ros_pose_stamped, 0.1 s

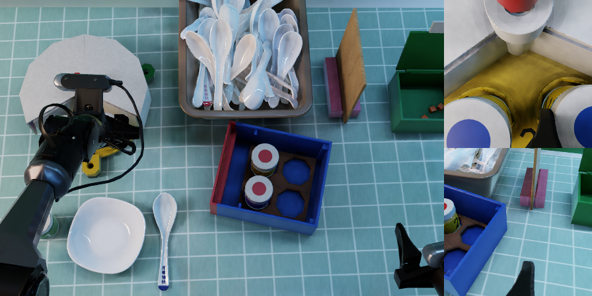R 226 -254 191, 87 16 -47, 19 -98 0, 69. L 431 237 75, 43 -3 -90, -6 -100 0, 47. Camera 53 40 1034, 33 0 -94, -1 -100 0
right_pose: {position: {x: 0.2258, y: -0.2536, z: 0.1906}, orientation: {x: -0.853, y: -0.082, z: -0.513, w: 0.047}}
right_gripper: {position: 0.0695}
left_pose: {position: {x: 0.4307, y: 0.2369, z: 0.0747}, orientation: {x: 0.975, y: -0.028, z: 0.219, w: 0.008}}
left_gripper: {position: 0.0469}

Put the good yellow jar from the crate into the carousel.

right_gripper: {position: 0.0704}
left_pose: {position: {x: 0.4297, y: 0.2368, z: 0.0731}, orientation: {x: 0.976, y: -0.026, z: 0.217, w: 0.007}}
left_gripper: {position: 0.0077}
